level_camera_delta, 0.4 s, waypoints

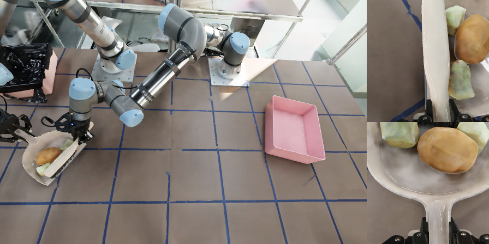R -633 749 321, 24 96 -12, -48 1 -88, 27. L -418 749 313, -36 89 -27, -86 -21 46, 23. Camera 820, 7 86 50, 100 -8 0

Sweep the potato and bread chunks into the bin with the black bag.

R498498502498500497473 L510480495499500501477
